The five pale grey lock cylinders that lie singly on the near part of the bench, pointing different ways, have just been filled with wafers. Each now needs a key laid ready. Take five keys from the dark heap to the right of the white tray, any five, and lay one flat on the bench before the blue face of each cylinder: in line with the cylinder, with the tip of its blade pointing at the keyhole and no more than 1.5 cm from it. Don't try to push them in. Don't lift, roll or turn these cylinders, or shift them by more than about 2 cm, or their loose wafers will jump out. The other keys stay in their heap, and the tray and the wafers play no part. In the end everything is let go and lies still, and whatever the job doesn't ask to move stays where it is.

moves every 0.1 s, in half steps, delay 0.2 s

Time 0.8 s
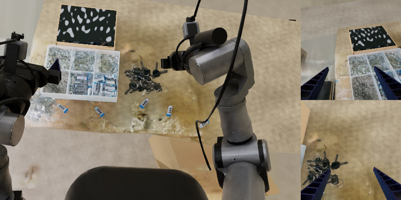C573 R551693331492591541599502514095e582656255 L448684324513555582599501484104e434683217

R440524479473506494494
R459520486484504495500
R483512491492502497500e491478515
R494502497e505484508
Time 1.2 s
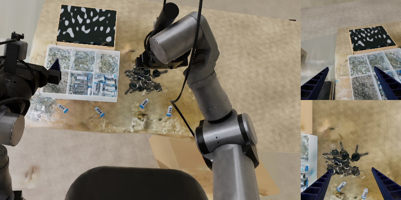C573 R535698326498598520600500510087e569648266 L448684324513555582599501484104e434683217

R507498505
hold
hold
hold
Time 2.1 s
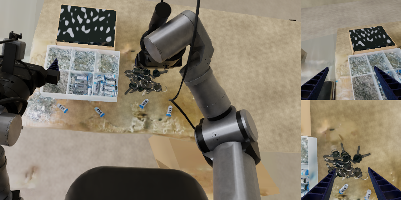C573 R535700328500598521600499505062e569647266 L446683324514555582599501483104e432682217

R524548516512518501471e527516484 L439490493
R510514499502504500488 L478500498
hold
hold
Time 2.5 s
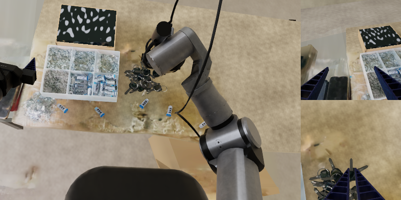C573 R540710333504595532599500489013e573651263 L434681322513555583599502484104e420679214

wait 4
R500510500
R500518502500502500500
R500520500
R500518498
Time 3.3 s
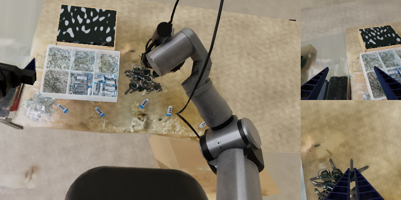C573 R539711334503594533599501489012e573652262 L434681322513555582599501484104e420679214

R500512498
R502508500
R502504500500500500488e506492503
R500502500500500500488e506492503
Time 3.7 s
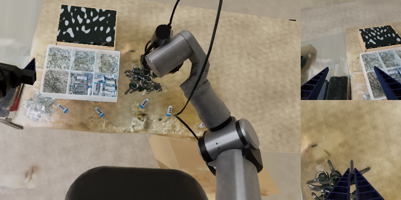C573 R539714334503594533599501488012e573653262 L434681322513555582599501484104e420679214

hold
hold
hold
R500492500
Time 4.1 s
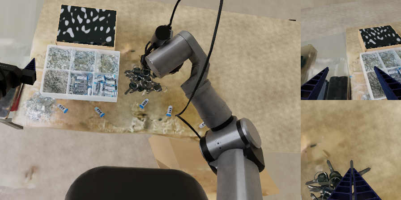C573 R539714334503594533599501488006e573652262 L434681322513555582599501484104e420679214

R500486500
R502478500
R500474502
R500482502
R500492502e507488505
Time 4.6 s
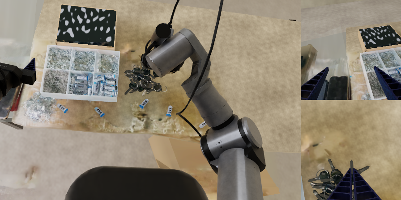C573 R539712333503595532599500488006e574651263 L434681322513555582599501484104e420679214

Re506490503
hold
hold
hold
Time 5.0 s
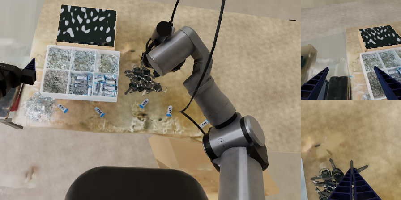C573 R539710333503595532599501488006e575650263 L434681322513555582599501484104e420679214

R490496473498490500496
R479492444496480500496
R460492409496468500496
R446488390496460502496
R430488388496456502496e531500487
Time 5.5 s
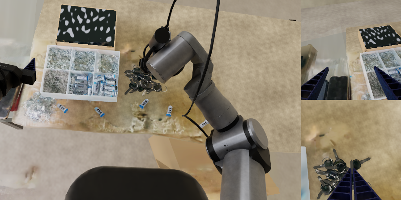C573 R536708326500595531600501498006e578651261 L434681322513555582599501484104e420679214

R424490392498456502496e520488498
R415492403500454502496
R405494408500456504496
R393496421502456504496
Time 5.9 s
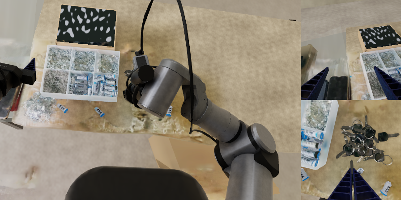C573 R521706303489596527596503528006e581652259 L434681322513555582599501484104e420679214

R388500432502456504496e451482532
R379506450502456504496e439472538
R379510469506456503496
R386514486506462503496
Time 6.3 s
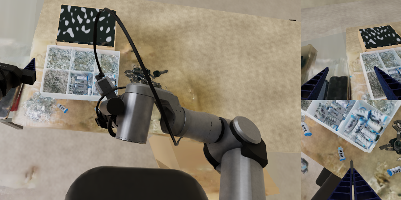C573 R498706288478595523582505557006e572652262 L434681322513555582599501484104e420679214

R398516501504466504496
R426514509504476504496
R451512510502484502496
R476506506502492500496e483484510
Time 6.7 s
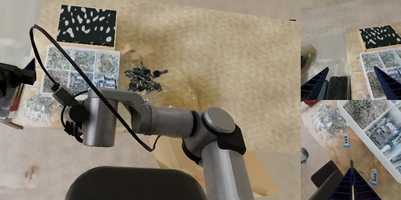C573 R475708285468593520562505578006e558650266 L434681322513555582599501484104e420679214

R494502501e497486508
hold
hold
hold
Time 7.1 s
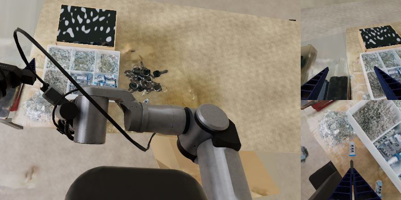C573 R471709286467592519558504581006e554648267 L434681322513555582599501484104e420679214

hold
R502516502
R502530502500502500496
R506530499
R504520498
R500512500
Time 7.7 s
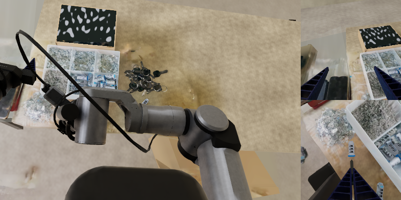C573 R471712287467592520559504581006e555649266 L434681322513555582599501484104e420679214

R500508500e501488508
R500504498500500500514e501484510
R502502504500500498513
R502502500500500498509
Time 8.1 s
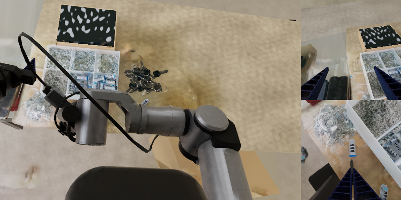C573 R471715286467592519559505581007e555649266 L434681322513555582599501484104e420679214

hold
hold
hold
hold
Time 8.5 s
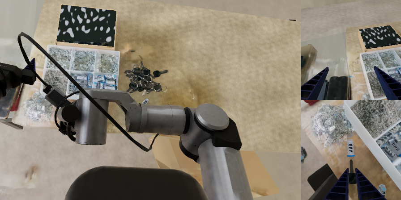C573 R471715287467592520559504581017e555648267 L434681322513555582599501484104e420679214

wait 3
R498488500
R498478500
R515460511496506498510
R534450521492510495510
R566446546489518489506
R592450560485522485500
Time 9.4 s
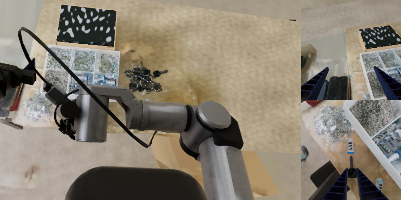C573 R473710287469594517561505579024e556645269 L434681322513555582599501484104e420679214

R607464571487526485500
R607476571487526485500
R610494566484524483500e529460511
R610506568486526483500e523460510
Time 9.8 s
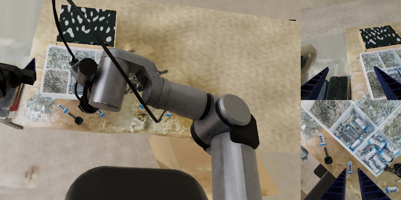C573 R492701298482598510573507568027e562637272 L434681322513555582599501484104e420679214

R600524563490524483500
R587536553490522483500
R559540531491516487500
R534536517495512490500
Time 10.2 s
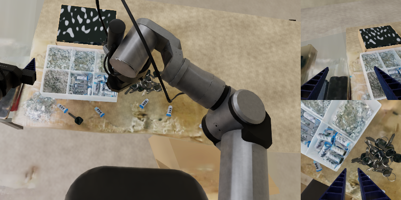C573 R513704311494600503584503554027e565632273 L434681322513555582599501484104e420679214

R513520509498506496500
R506506503
hold
hold
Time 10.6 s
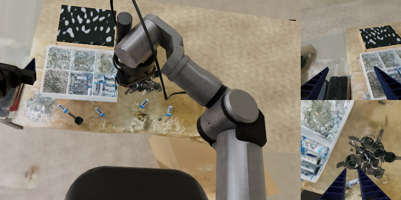C573 R520710314500600500588500548027e563633273 L434681322513555582599501484104e420679214

hold
R498510502500496500500
R498518502500494500500
R502520500
R504518500
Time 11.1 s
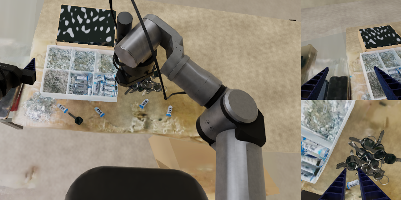C573 R519710314500600500587500549027e562633273 L434681322513555582599501484104e420679214

R502512500
R502508498
R502506500500500500491
R502504500500500500491
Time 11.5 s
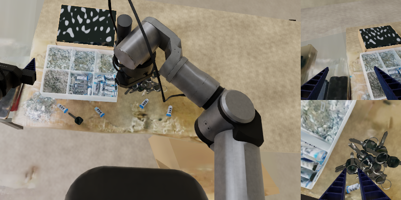C573 R520713314500600500587500550027e562634273 L434681322513555582599501484104e420679214

R502502500500498500495
R502502500500500500495
hold
R502502500500500500506
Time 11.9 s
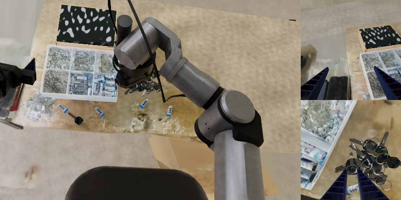C573 R520713314500600500586500550023e562634273 L434681322513555582599501484104e420679214

R502494500
R502488500
R500478500
R498470500e505472508
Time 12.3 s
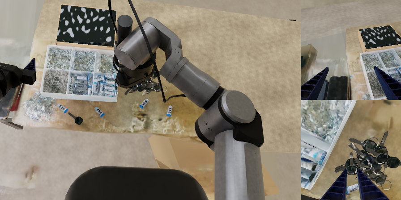C573 R520713314500600500586500550023e562634273 L434681322513555582599501484104e420679214

R498480502e505476506
R503492506
hold
hold
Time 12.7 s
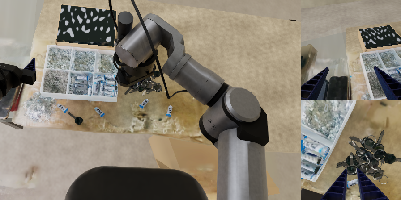C573 R520710314500600500587501550023e563631274 L434681322513555582599501484104e420679214

hold
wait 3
R497492470500494498500
R495484440498490498500
R477488400496482500500
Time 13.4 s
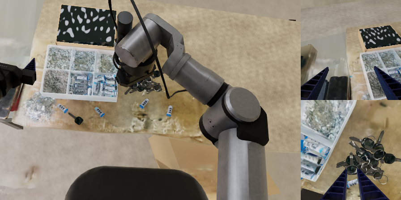C573 R520709313500600500586500551023e564631274 L434681322513555582599501484104e420679214

R465490377496478500500
R441504375494474503500
R428518386494476503500e466506503
R439522421496482500500e458498506
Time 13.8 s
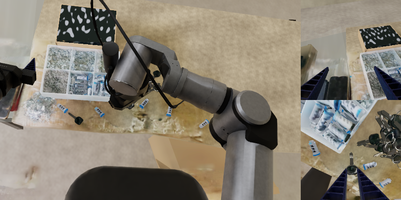C573 R514706293500600498580501560023e569632273 L434681322513555582599501484104e420679214

R458516462500488498500
R479508488
R492504497
hold
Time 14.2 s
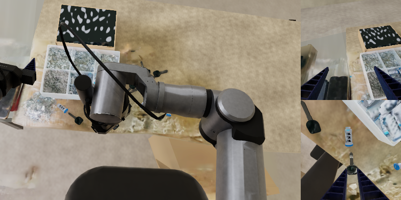C573 R503710279501600495573503569023e562633273 L434681322513555582599501484104e420679214

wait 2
R498512500
R498526500
R502526498
R502518496
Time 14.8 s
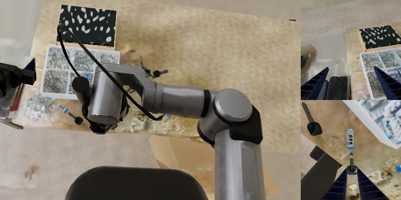C573 R503711280501600496573502569023e561634273 L434681322513555582599501484104e420679214

R500510498
R500506498e500490502
R500504498500498502514e500488504
R502502502500498500513
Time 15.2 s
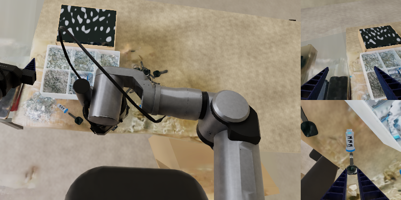C573 R503715279501600496573503569023e561635273 L434681322513555582599501484104e420679214

R502500500500500500508
hold
hold
hold
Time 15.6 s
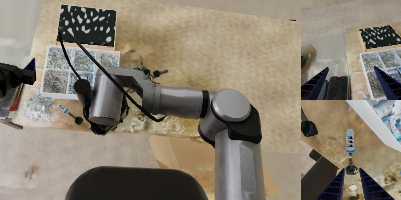C573 R503715279500600496572503569035e561634273 L434681322513555582599501484104e420679214

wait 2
R500490500
R500478500
R503468514502518498476
R508466525502536498476
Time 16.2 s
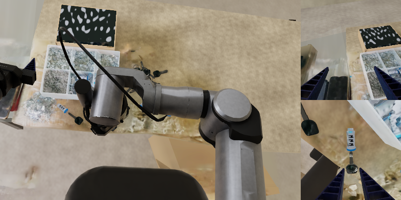C573 R503714279500600495572503569035e562633273 L434681322513555582599501484104e420679214

R516462547502556498487
R524458562504572498500
R526464572504578498500
R527470574504576498500
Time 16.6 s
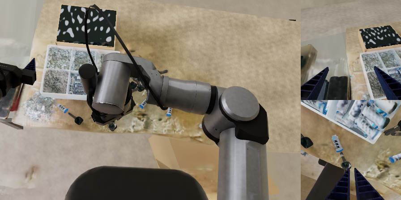C573 R505707285500600496591501542012e564630274 L434681322513555582599501484104e420679214

R529486576504576498500e508480503
R529500576502578500500
R526524562502572500500
R518540547502564500500
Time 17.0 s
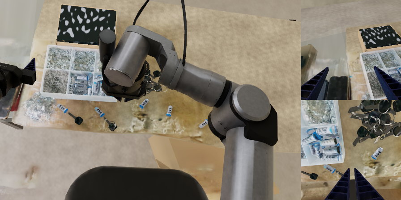C573 R511702300500600498599500485012e566627274 L434681322513555582599501484104e420679214

R510540523502546498500
R505532510500530498500
R500516502500514500500
R502506500
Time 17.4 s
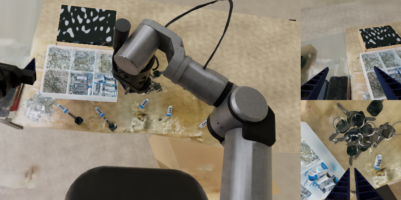C573 R514709309500600500584500446012e566629274 L434681322513555582599501484104e420679214

hold
hold
hold
R500512502
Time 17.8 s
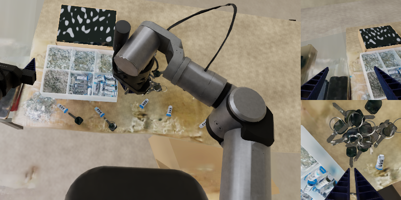C573 R514710309500600500582500443012e566630274 L434681322513555582599501484104e420679214

R500522504500504500500
R500524500
R500518500
R500512500
R500508500
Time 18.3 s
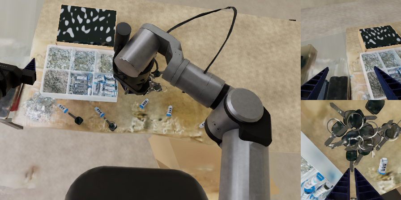C573 R514714310500600500581500441012e566631273 L434681322513555582599501484104e420679214

R498504498500498500489
R498502498500498500489
hold
hold
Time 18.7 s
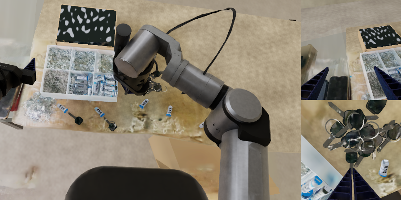C573 R514715310500600500581500441006e565632273 L434681322513555582599501484104e420679214

hold
R498492498
R498484498
R500474500
R500468504
R500480504
